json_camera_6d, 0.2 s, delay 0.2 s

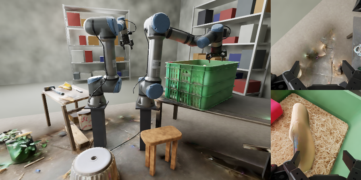R 681 -242 1203, 35 62 70, 92 -7 -40, 87. L -77 -437 1529, 20 78 59, 89 11 -44, 87. Camera 861, 0 -96 -28
{"right": {"position": [0.681, -0.242, 1.203], "rotation": [0.196, -0.779, 0.596, 0.915, -0.073, -0.396], "gripper": 0.087}, "left": {"position": [-0.077, -0.437, 1.529], "rotation": [0.407, -0.616, 0.674, 0.891, 0.106, -0.442], "gripper": 0.087}}

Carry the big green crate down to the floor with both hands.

{"right": {"position": [0.776, -0.251, 1.188], "rotation": [0.584, -0.620, 0.523, 0.748, 0.161, -0.644], "gripper": 0.088}, "left": {"position": [-0.077, -0.437, 1.529], "rotation": [0.407, -0.616, 0.674, 0.891, 0.106, -0.442], "gripper": 0.087}}
